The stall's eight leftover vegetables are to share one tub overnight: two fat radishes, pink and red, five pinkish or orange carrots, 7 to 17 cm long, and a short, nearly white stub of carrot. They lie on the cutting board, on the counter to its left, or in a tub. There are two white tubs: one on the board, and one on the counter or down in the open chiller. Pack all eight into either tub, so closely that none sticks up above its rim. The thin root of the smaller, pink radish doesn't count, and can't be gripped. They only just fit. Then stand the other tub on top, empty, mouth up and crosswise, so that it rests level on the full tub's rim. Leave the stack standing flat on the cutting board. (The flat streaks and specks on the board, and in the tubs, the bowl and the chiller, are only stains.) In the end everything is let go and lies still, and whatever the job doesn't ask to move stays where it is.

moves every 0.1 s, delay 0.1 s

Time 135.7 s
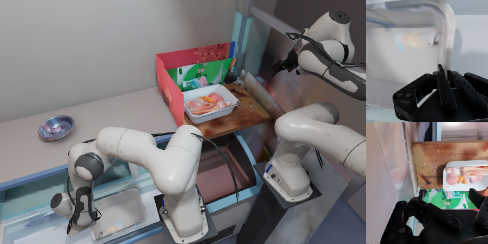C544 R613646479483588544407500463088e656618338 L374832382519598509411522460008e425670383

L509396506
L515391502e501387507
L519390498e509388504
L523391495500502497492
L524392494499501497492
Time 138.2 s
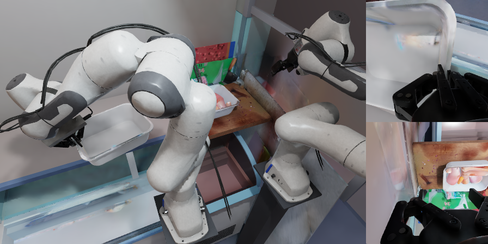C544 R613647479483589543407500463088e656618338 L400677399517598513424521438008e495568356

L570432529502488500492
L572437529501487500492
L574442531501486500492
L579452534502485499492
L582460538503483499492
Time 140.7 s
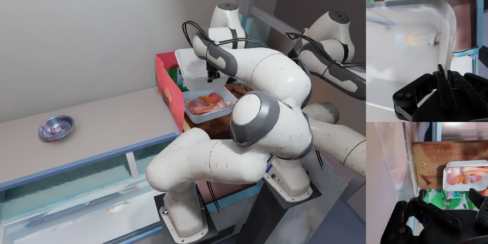C544 R613647479483588543407500463088e656618338 L534653473492598520521521405008e554592340

L547556538503487497492
L542560534503488497492
L532557528503491498492e513507530
L523552523503493498492e511508527
L514541518503496498492
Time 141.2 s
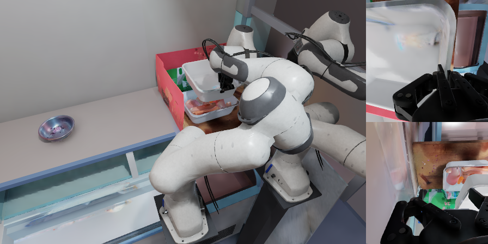C544 R613647479483588543407500463088e656618338 L551677482490598518535521409008e560595352

L508531514503497497492
L504516512503498497492
L502506510503499498492
L501499509504499498492
L501497509504499498492
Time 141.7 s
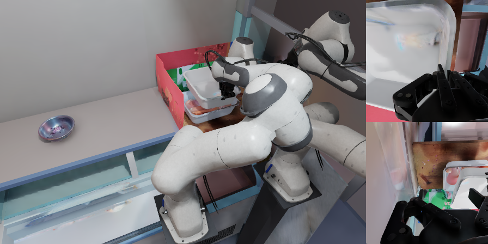C544 R613647479483588543407500463088e656618338 L553688484489598518537520409008e562596356

L501497508503499498492
L501497508503499498492
L501498506503499498492
L500499504
L500500502
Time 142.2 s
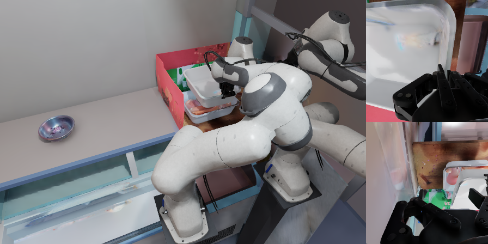C544 R613647479483588543407500463088e656618338 L553687486491597520538522410008e562596357

hold
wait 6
L500505502
L501510503
L501516503
L500520503
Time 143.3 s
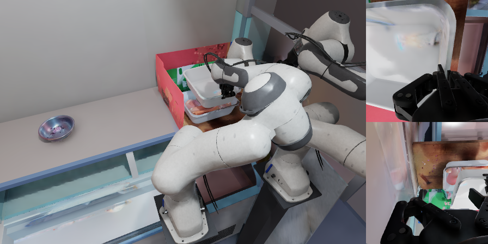C544 R613647479483588543407500463088e656618338 L554689487491597521538523410008e562596357

L499522502
L499523501
L498518499
L497514497
L496507498
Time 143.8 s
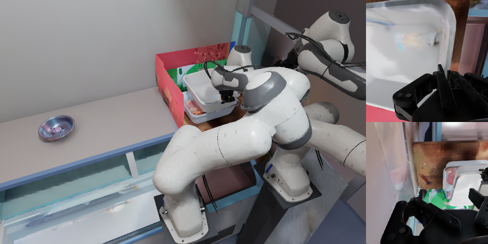C544 R613647479483588543407500463088e656618338 L554697487491597521539523411008e563598360

L497503500
L497501501
L498501501
L498501501500503501537
L498500501499503501537
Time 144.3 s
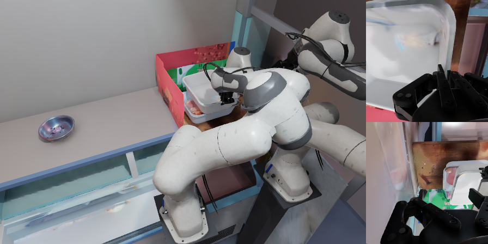C544 R613647479483588543407500463088e656618338 L554698486491597521540523411008e563598360

L498500500499502501535
L499501499499501500526
L500501499499500500517
L500501498499500500508
L501501498
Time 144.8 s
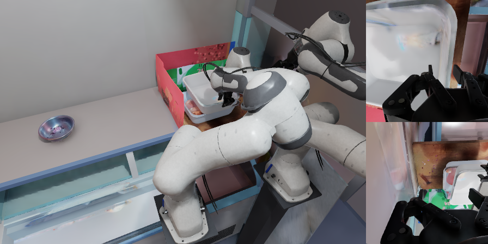C544 R613647479483588543407500463088e656618338 L553698487491597522538523410045e564598360

L501501498
L501501498
L501501498
L501501498
L501501498
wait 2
L501491498
L502483497
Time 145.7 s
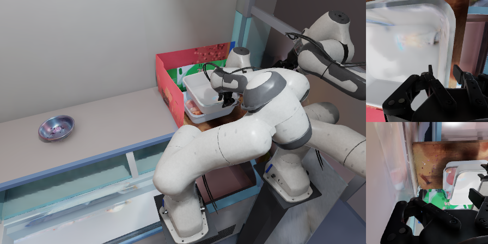C544 R613647479483589543407500463088e656618338 L553698486491597521538522410045e563598360

L502469494500500500540
L502458491500500501540
L495448489498500501539
L488443489496499501530
L482445490494498500521
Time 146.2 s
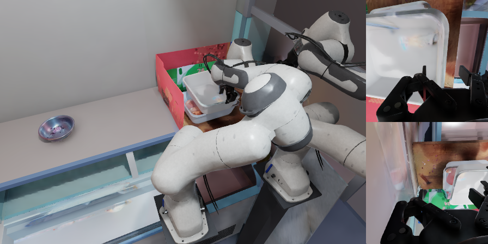C544 R613647479483589543407500463088e656618338 L554687485494598520537520409070e561596356

L478450492493498499512
L480460493494498499500
L484469493494499499500
L490481494495500499500
L494490494496501500500
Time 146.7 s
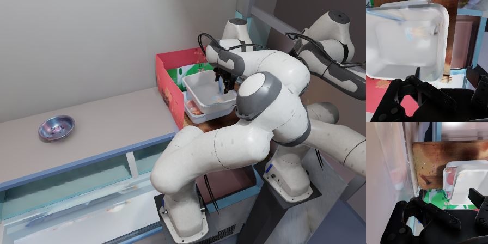C544 R613647479483589543407500463088e656618338 L548670483495599514539515409087e558592355

L496496495
L496498496
L496498496
L496498497
L498498497
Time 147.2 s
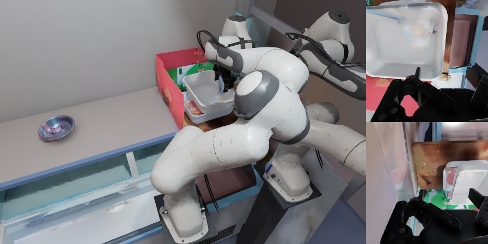C544 R613647479483589543407500463088e656618338 L548669482495599512538513409087e557591355

L499498498
L501498498
L501499499
hold
hold
